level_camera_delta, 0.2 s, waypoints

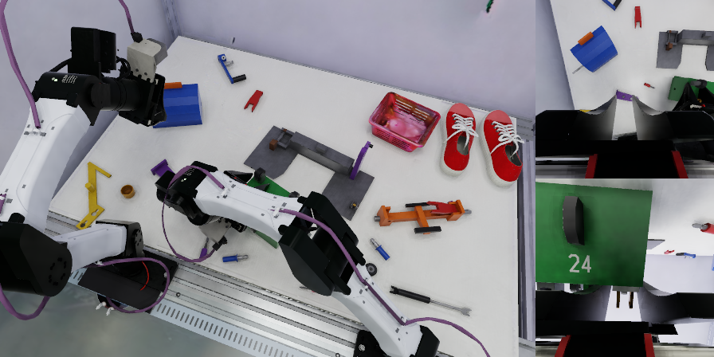R -22 703 422, 46 71 53, -79 5 61, 46. L -233 581 529, 35 68 64, 88 0 -48, 30. Camera 800, 1 85 53, 100 -1 0

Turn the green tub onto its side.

R503487506503502505501 L500500500500500500499
